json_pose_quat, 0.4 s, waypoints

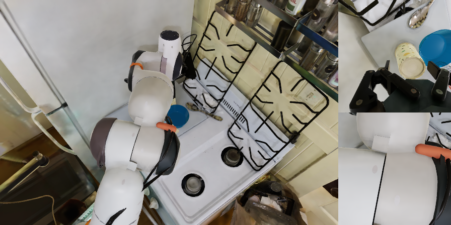R 625 333 139, 1 -1 -100, -64 -77 0, 87. Camera 94 -134 1108, 39 34 -85, 67 -74 1
{"arm": {"position": [0.625, 0.333, 0.139], "rotation": [0.003, 0.940, -0.341, 0.008], "gripper": 0.087}}

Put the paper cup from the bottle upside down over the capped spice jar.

{"arm": {"position": [0.618, 0.332, 0.208], "rotation": [0.006, 0.941, -0.338, -0.001]}}
